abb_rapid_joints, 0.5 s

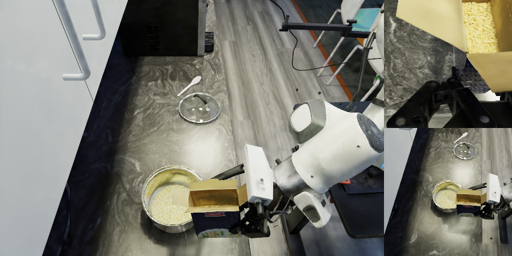R joints 13 14 12 -125 -59 166 -93, 590 304 140, 57 9 -82, -11 -98 -19, 43. Camera 697 523 739, -3 -65 -76, -100 5 0
MoveAbsJ [12.8,14.0,12.5,-125.2,-59.1,165.7,-92.9], vmax, fine, tool0;
g_MoveTo 42.5;

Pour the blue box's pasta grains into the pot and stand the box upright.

MoveAbsJ [24.3,22.2,4.1,-120.1,-100.9,161.6,-63.2], vmax, fine, tool0;
g_MoveTo 2.1;
